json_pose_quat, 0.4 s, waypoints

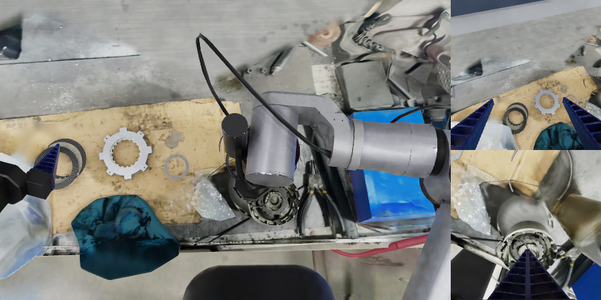R 309 -77 76, 0 0 -100, 59 -81 0, 2. L 347 310 291, 80 -24 -56, -28 -96 1, 103. Camera 145 6 944, 27 -1 -96, -2 -100 0
{"right": {"position": [0.309, -0.077, 0.076], "rotation": [0.001, -0.951, -0.309, 0.001], "gripper": 0.002}, "left": {"position": [0.347, 0.310, 0.291], "rotation": [0.070, 0.874, -0.124, 0.465], "gripper": 0.103}}

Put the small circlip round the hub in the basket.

{"right": {"position": [0.303, -0.112, 0.066], "rotation": [0.001, -0.940, -0.342, 0.003], "gripper": 0.000}}
